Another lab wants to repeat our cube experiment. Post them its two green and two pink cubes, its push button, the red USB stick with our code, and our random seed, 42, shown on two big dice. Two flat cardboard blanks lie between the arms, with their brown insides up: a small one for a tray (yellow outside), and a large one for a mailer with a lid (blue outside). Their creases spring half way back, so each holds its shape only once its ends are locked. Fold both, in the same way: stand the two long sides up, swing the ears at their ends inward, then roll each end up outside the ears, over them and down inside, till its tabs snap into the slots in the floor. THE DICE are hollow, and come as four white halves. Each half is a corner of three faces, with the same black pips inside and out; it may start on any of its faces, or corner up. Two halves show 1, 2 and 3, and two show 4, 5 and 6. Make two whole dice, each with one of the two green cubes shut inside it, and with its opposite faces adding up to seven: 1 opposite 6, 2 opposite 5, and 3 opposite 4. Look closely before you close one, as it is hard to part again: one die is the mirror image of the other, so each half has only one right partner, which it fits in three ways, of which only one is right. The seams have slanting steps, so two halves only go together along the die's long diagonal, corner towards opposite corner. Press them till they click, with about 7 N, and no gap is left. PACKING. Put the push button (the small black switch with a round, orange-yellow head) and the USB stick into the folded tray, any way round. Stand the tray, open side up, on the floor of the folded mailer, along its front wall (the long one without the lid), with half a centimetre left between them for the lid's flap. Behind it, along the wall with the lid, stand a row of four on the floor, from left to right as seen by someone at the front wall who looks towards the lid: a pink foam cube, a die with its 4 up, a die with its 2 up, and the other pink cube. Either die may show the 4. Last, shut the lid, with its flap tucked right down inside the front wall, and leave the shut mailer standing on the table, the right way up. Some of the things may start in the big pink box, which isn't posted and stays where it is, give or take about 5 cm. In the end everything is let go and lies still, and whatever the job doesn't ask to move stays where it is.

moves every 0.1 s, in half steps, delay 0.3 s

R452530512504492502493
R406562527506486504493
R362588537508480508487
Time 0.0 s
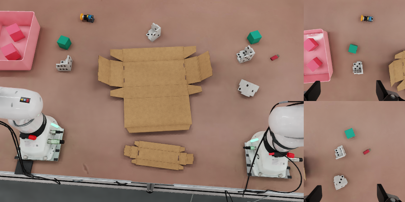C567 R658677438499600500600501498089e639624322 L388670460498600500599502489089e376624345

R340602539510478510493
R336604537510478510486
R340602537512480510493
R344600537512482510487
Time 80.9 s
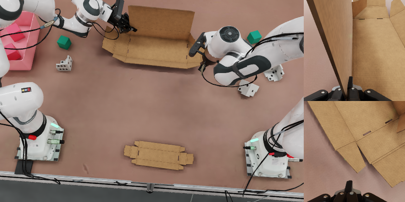C567 R569771411495597522557484581000e623627332 L484783476579561492488502401004e368676410

R498508502 L482514490498498506496
R494498506 L486512492
R494492506 L488512494
R494490504 L490512496
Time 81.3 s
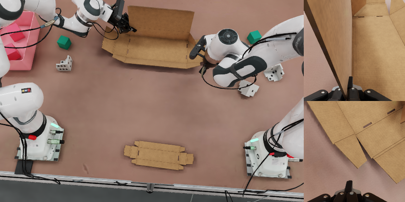C567 R571776410498598520559485580000e620628334 L484783476577564492487503401004e370674409

R498494500 L492512496
R500496498 L492512496
R500498496 L492512496
R502498496 L492512496
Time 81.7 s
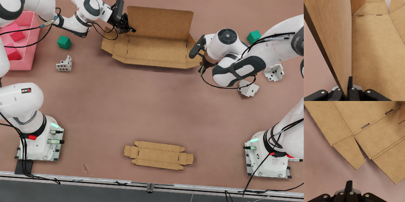C567 R571775411497598521560485579000e619628334 L483783475576564492487503401004e370672409

R502498496 L492512496
R500498496 L492512496
R500496496 L492512496
R500496498 L492512496
R498496498 L492512496
R498496498 L492512496
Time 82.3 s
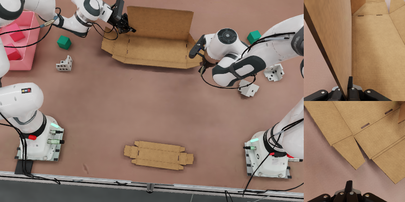C567 R571775411498598521560485579000e619628334 L483783475576565492487503401004e370672409

R498496496 L492512496
R500498498 L492512496
L492512496
L492512496
L492512498
R478514492 L492512498
R454532488 L492512496
R436546485500498500500 L492512496
R418556495 L492512496
R410564511 L492512498
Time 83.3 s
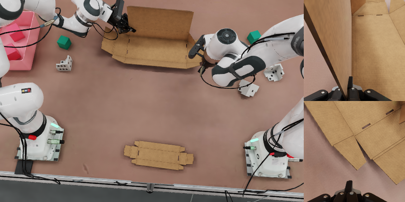C567 R570775410498598521559485579000e619629334 L483783475576565492487503401004e370672409

R408568523 L492512498
R408566541 L492512498
R410564553 L492512496
R424556555 L492512498
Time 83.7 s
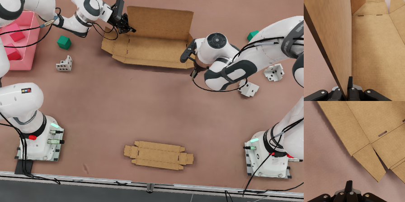C567 R559778407497598520559486580000e613631335 L483783475576565492487503401004e370672409

R452532552 L492512498
R478510550 L492512498
R496490552 L492512498
R504478554 L492512498
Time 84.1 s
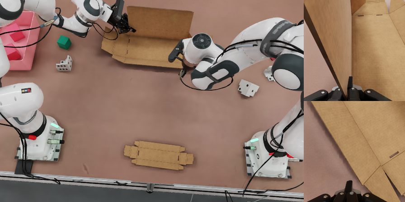C567 R547783411497598521558485580000e604636340 L483783475576565492487503401004e370672409

R520492516 L494512496
R536508474 L494512496
R542518450498494500500 L494512496
R566518449500494500500 L494512496
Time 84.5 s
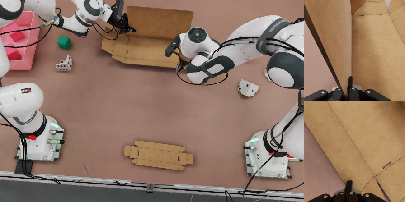C567 R545781418498598521560484578000e602637341 L483783475576565492487503401004e370672409

R586510461502494502500 L494512496
R588504475502494500500 L494512496
R600498487502494500500 L494512496
R606496495502492500500 L494512496
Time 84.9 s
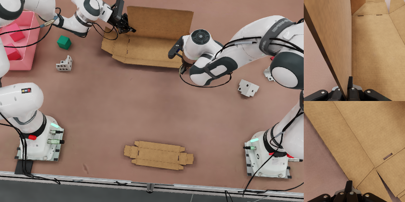C567 R548782414498598520560485578000e604636341 L483783475576565492487503401004e370672409

R596496499504492502500 L494512496
R574494529504492502500 L494512496
R550494556504492500500 L494512496
R531494566504492500500 L494512496
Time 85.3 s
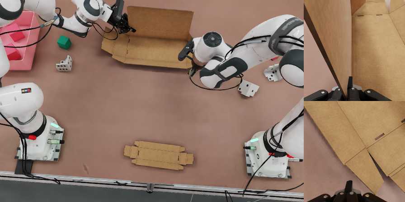C567 R562783412498598519561486578000e609633340 L483783475576565492487503401004e370672409

R493484564502492500500 L494512496
R460478558500494500500 L494512496
R446478546500494500500 L494512496
R438484541500494500500 L494512496
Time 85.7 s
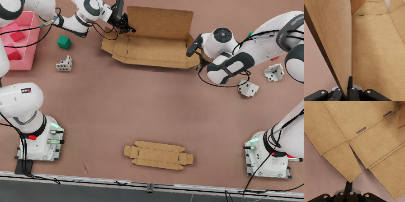C567 R569781418498598521561485578000e613632340 L483783475576565492487503401004e370672409

R440492535 L494512496
R488502516 L494512496
R532510504 L494512496
R564516491 L494512496
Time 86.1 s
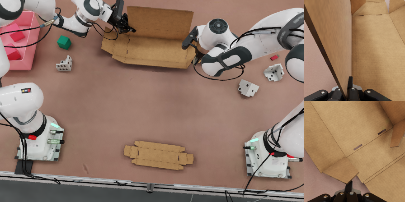C567 R562775423497598521560485579000e613632341 L483783475576565492487503401004e370672409

R588514479498492500517 L494512496
R600508469498486506517 L494512496
R596502465498482508515 L494512496
R594502453496476514532 L494512496
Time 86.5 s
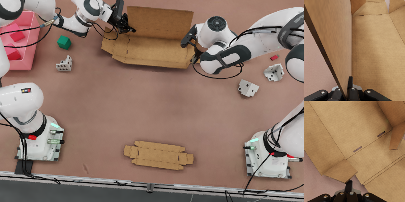C567 R562774424497598521560485578000e613632341 L483783475576565492487503401004e370672409

R588504445494468518530 L494512496
R568504453496472516528 L494512496
R574508455498468516540 L494512496
R580512455498466518531 L494512498
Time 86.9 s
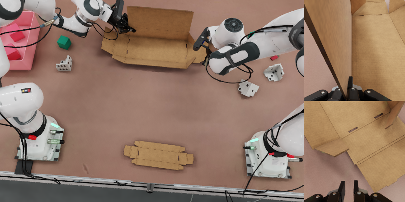C567 R576776420492598516555491583025e620630339 L483783475576565492487503401004e370672409

R566512465500472514527 L494512496
R558532488500472516527 L494512496
R544544508500474518514 L494512496
R532546518502478514512 L494512496
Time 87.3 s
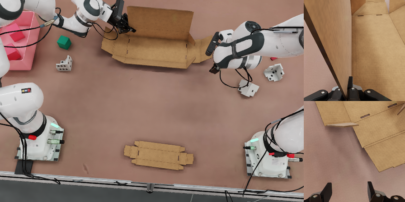C567 R585777413481598511543499590068e624628336 L483783475576565492487503401004e370672409

R522554534502484510500 L494512496
R512560542502490506500 L494512496
R506562542500492504500 L494512496
R506560540500492502500 L494512498
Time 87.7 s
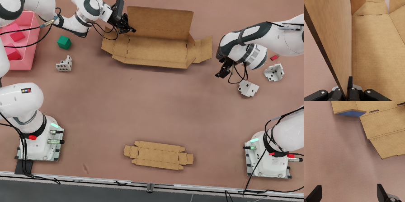C567 R590779411470595508533503594089e626628337 L483783475576565492487503401004e370672409

R510556536500494500500 L494512496
R512550532502496500500 L494512496
R514546528502496500500 L494512496
R514542524 L494512496
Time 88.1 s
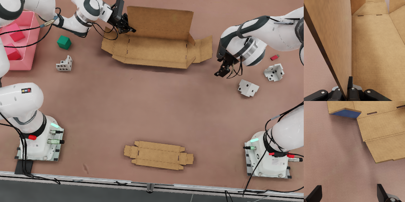C567 R589784416465593507529504596089e624631344 L483783475576565492487503401004e370672409

R514542524502496500500 L494512496
R516540522e504524548 L494512496
R518538518e504522544 L494512498
R520534514 L494512496
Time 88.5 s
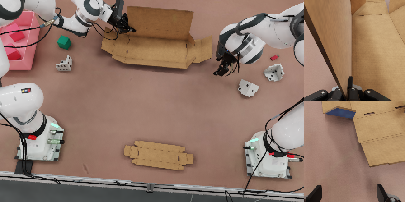C567 R588786418463593507528504596089e622633348 L483783475576565492487503401004e370672409

R522532512 L494512496
R520530510 L494512496
R520530510 L494512496
R518528510 L494512496
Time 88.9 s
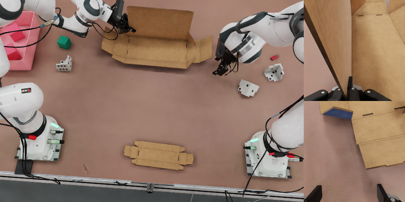C567 R588787419462592507527504596089e623634350 L483783475576565492487503401004e370672409

R514522508 L494512496
R506512506 L494512496
R500502502 L494512496
R498496500 L494512496
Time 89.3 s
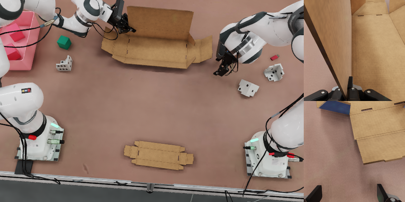C567 R590790420463593507526503596089e623635353 L483783475576565492487503401004e370672409

R498492498 L494512496
R500492498 L494512496
R500492498 L494512498
R500492498 L494512496
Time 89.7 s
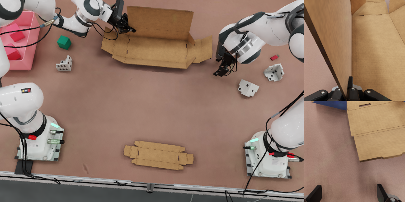C567 R590792421464593507526503596089e623636355 L483783475576565492487503401004e370672409

R500492498 L494512496
R500492498 L494512496
R500492498 L494512496
R500492498 L494512496
R502494496 L494512496
R502496496 L494512496
R502498494 L494512498
R502500492 L494512496
R502500492 L494512498
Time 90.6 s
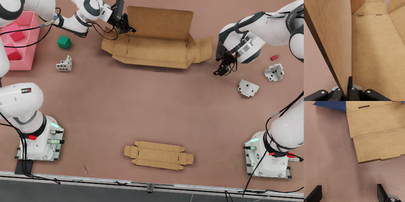C567 R590791422464593508526503596089e623636354 L483783475576565492487503401004e370672409

R502500492 L494512496
R502500496 L494512496
L494512496
L494512496
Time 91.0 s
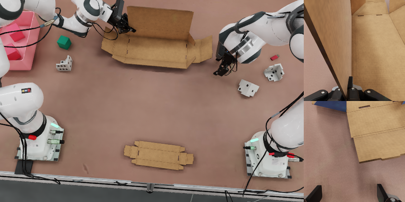C567 R590791421464593507526503596089e623636354 L483783475576565492487503401004e370672409

L494512496
R472512500498500506500 L494512496
R444524500496500510500 L494512496
R418524505496498508500 L494512496
R400524513498498504500 L494512498
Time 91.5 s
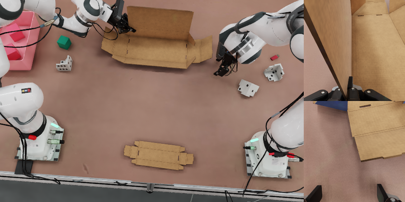C567 R590791421464593507526503596089e623636354 L483783475576565492487503401004e370672409

R420526517 L494512496
R424530519 L494512496
R428532519 L494512496
R434526521502510490500 L494512496
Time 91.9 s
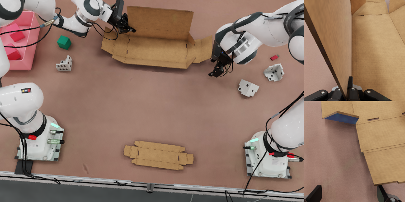C567 R581791419460591506524505597089e621636354 L483783475576565492487503401004e370672409

R436518521506514482500 L494512496
R444512518512516478500 L494512496
R450506516516514476500 L494512496
R458502516518514476500 L494512496
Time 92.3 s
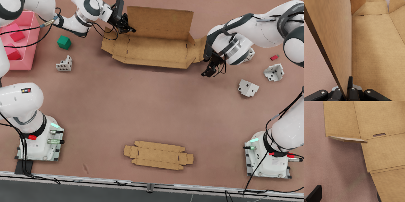C567 R572791419461592507525504597089e617637354 L483783475576565492487503401004e370672409

R466502516520514476500 L494512496
R470504514518514474500 L494512498
R468506514518512472500 L494512496
R466506514518512470500 L494512498
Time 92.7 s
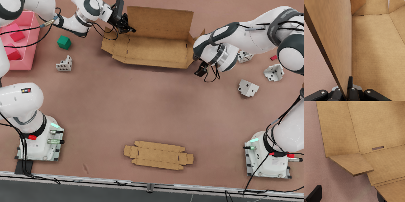C567 R565789420470594515531495595089e612638351 L483783475576565493487503401004e370672409

R464506516520510472500 L494512498
R470510516516506476500 L494512498
R474516520512504480500 L494512498
R480518526510502484500 L494512498
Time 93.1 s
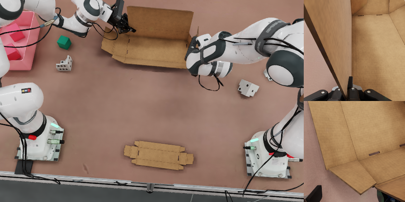C567 R561786421484595525537482591089e601638342 L483783475576565493487503401004e370672409

R478516532510502486500 L494512498
R474512536510500486500 L494512498
R468510536510500488500 L494512498
R466510536510500488500 L494512498
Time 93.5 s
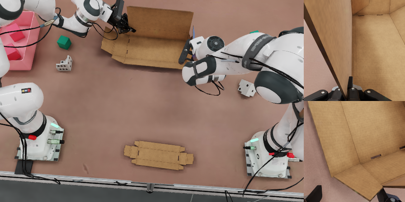C567 R558786420492595530538475589089e592640333 L483783475576565492487503401004e370672409

R470510534510500490500 L494512498
R476510532508498490500 L494512498
R482510532508498492500 L494512498
R484510530506498492500 L494512498
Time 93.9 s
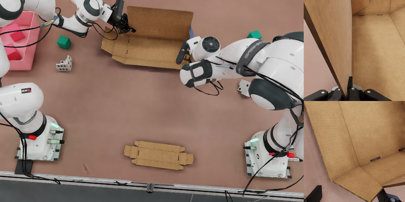C567 R556786420495595531538473588089e589642330 L483783475576565492487503401004e370672409

R484508530506498494500 L494512498
R484508530506498494500 L494512498
R486510526506498494500 L494512498
R492510518504498494500 L494512498
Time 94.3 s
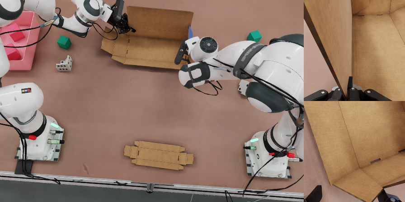C567 R555786421496595532538472588089e587643329 L483783475576565492487503401004e370672409

R498510512 L494512498
R502506504 L494512498
L494512498
R502496494 L494512498
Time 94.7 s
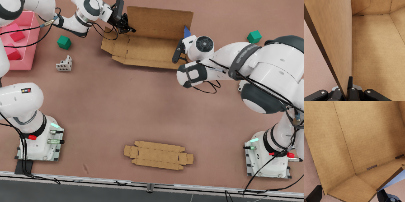C567 R553786424498594534537470588089e585645329 L483783475576565492487503401004e370672409

R502494494 L494512498
R502494494 L494512498
R502494494 L494512498
R502494494 L494512498
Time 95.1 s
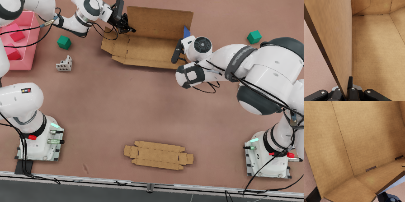C567 R553788425499594534536468588089e583647329 L483783475576565492487503401004e370672409

R500494492 L494512498
R500496492 L494512498
R500496492 L494512498
R500496492 L494512498
R500496492 L494512498
R500496492 L494512498
R500496494 L494512498
R500498496 L494512498
L494512498
R500496516496500500500 L494512498
R500492532490500500500 L494512498
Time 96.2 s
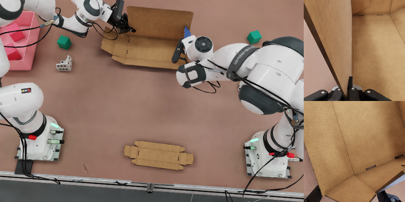C567 R553787424499594534537469588089e584646329 L483783475576565492487503401004e370672409

R502484546482500502500 L494512498
R502476558478500504500 L494512498
R503474568478498504500 L494512498
R501474576480496504500 L496512496
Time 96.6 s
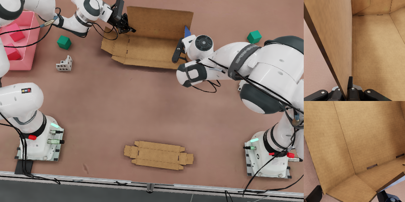C567 R554787424499595532537470588089e584646329 L483783475576565492487503401004e370672409

R497480576488496504500 L498512494
R493488576496496504500 L500512492
R489494570 L502512488
R487496566510498502500 L504512484498506498495
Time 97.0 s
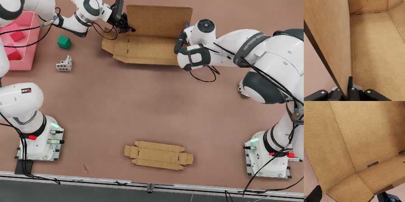C567 R556784429498598518538484591089e588644335 L482783476576565494489503401004e370672408

R487494564516498500500 L504512482498506498495
R487494564518498500500 L506512482496506496495
R487486564522496498500 L508512480496508496495
R487478562524494498500 L508512478496508496495
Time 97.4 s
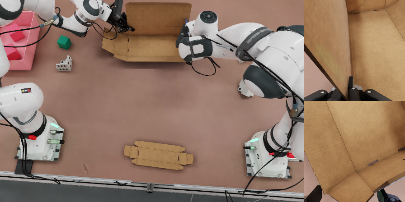C567 R558782433497599515538487592089e590644338 L481783478575566495491503400005e370672408

R486482558522496498500 L510512476496508496495
R486484550518498498500 L514512476496508496494
R486488546516498500500 L514512474496508496494
R488490546514500500500 L516512474496508496494
